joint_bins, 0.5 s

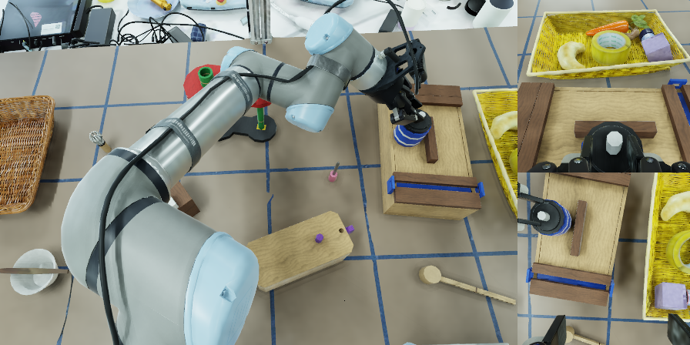R joints 63 -93 93 -91 -90 -31, 487 -471 340, 0 0 -100, 6 -100 0, 88. L joints -120 -141 -58 -47 46 57, 595 -338 184, -10 -74 -66, -99 12 1, 34. Camera 174 -3 817, 41 3 -91, -3 -100 -4

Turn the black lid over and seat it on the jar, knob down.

128 128 128 128 128 128 255 128 128 128 127 128 128 1
